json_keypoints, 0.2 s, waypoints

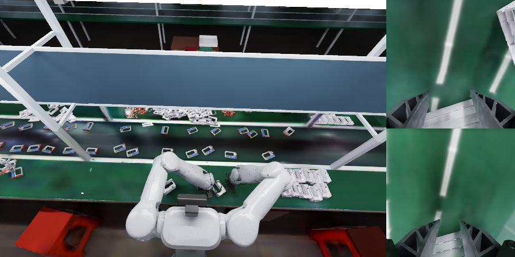R 318 -255 17, -5 21 -98, -98 -21 0, 23. L 288 -134 19, 3 -20 -98, 98 20 -1, 47. Camera -98 0 1263, 62 1 -79, 3 -100 1
{"right": {"points": [324.2, -280.8, 134.1, 339.2, -250.6, 17.0, 297.3, -259.7, 17.1]}, "left": {"points": [284.2, -110.4, 136.1, 321.1, -127.7, 18.3, 255.5, -141.3, 18.8]}}

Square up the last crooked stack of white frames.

{"right": {"points": [307.8, -288.3, 136.1, 323.6, -260.9, 19.2, 290.5, -262.5, 19.1]}, "left": {"points": [301.1, -99.4, 137.3, 333.0, -122.1, 19.7, 271.7, -125.0, 19.7]}}
